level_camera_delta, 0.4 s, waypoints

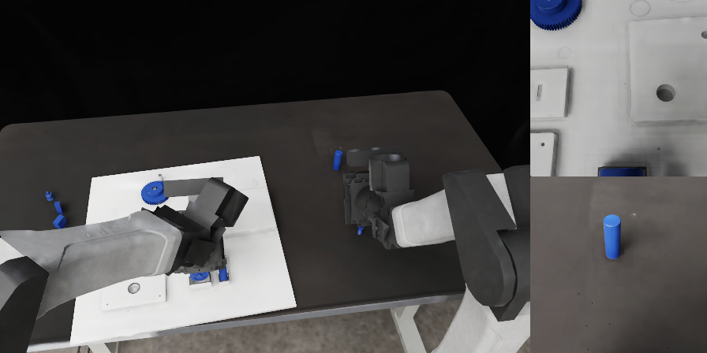R 183 681 543, -11 57 82, 99 1 12, 35. L -123 657 406, -18 76 62, 98 10 17, 30. Camera 707, 0 73 68, 100 1 0

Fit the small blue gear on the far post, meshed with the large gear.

R498499506503500501501 L500518498507500494470
